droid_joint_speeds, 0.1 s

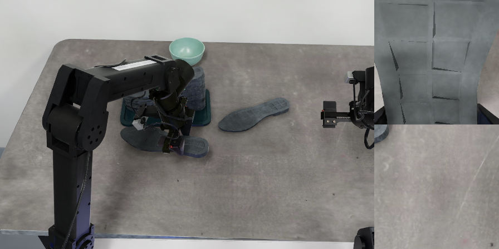R joints -2 65 50 -31 -3 1, 329 -312 161, 64 -1 -77, -2 -100 -1, 87. L joints -30 108 83 -56 12 -105, 312 85 76, 0 -23 -97, 96 -26 6, 53. Camera -318 63 822, 68 1 -73, 2 -100 0

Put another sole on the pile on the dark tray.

[0.00, 0.00, 0.00, 0.00, 0.00, 0.00, 0.00, 0.20, 0.18, 0.51, -0.16, 0.06, -0.04, 0.86]
